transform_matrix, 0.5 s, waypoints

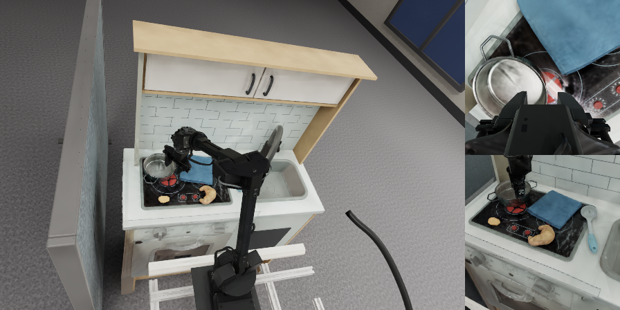R 338 114 64, 10 7 -99, -69 -71 -12, 32. Camera -207 242 763, 61 -33 -72, -20 -94 27
matrix: 0.712 -0.695 0.103 0.338 -0.702 -0.709 0.066 0.114 0.027 -0.119 -0.993 0.064; gripper: 0.032

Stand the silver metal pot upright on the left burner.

matrix: 0.668 -0.736 0.110 0.332 -0.744 -0.663 0.077 0.122 0.016 -0.133 -0.991 0.033; gripper: 0.031
